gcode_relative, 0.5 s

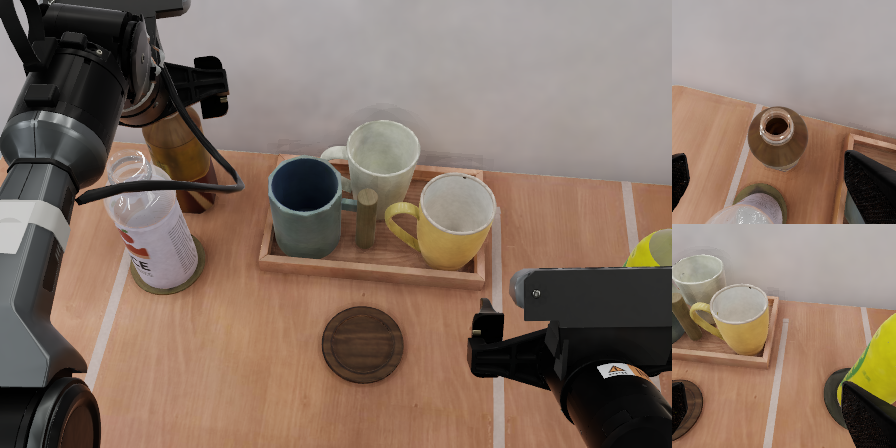R 272 -152 181, 77 10 -63, 14 -99 2, 99. L 428 237 213, 54 18 -82, 31 -95 0, 99. Camera 2 -6 703, 54 8 -84, 14 -99 0

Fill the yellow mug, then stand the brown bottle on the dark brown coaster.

T1 G91 G1 X-49.3 Y-31.7 Z5.7 A2.0 B-9.7 C-14.3 S99.8
T2 G91 G1 X0.1 Y0.2 Z-0.2 A0.0 B0.2 C0.1 S99.8
